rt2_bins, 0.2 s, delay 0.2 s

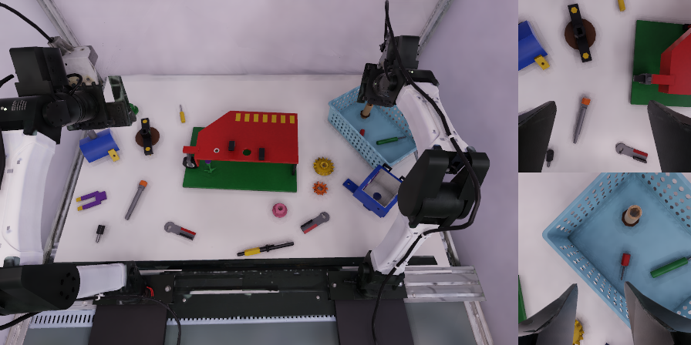R 489 -347 193, 69 -8 -72, -17 -99 -4, 45. L 346 315 299, 73 -6 -68, 1 -100 9, 85. Camera -89 -10 837, 47 -2 -88, -2 -100 1

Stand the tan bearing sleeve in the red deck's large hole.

0 138 120 115 127 127 124 123 128 128 129 128 128 128 0
